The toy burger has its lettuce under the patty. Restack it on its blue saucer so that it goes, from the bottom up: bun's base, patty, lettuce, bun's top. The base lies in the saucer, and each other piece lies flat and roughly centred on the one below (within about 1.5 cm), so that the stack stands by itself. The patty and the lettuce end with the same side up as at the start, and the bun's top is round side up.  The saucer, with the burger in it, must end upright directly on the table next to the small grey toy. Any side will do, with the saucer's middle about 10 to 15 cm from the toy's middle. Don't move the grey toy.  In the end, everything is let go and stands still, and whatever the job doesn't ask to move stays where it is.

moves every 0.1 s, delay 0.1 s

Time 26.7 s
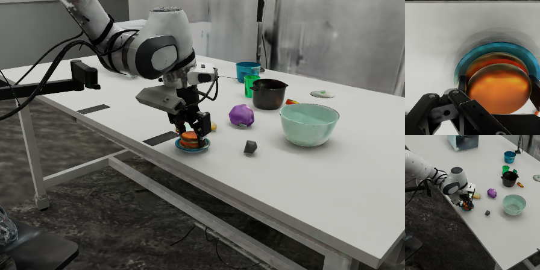C523 R490602477515598515429500570067e412476396

R499501498500500500460
R501499496500500500460
R503498494500501500490
R507498490500502501490
R509498488
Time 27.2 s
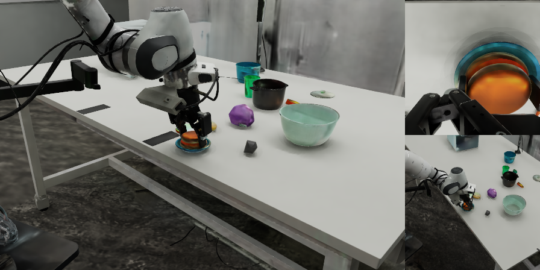C523 R491602476515598515429500571067e412476396

R509498488499502500490
R508498489
R506498491499502500490
R504498492499502500460
R506498490499502500460
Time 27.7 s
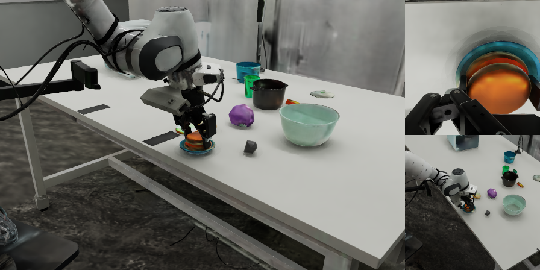C523 R494601474515598515431499572066e413476395

R506499488499502501460
R506500488
R504501490
R502501492
R500501494
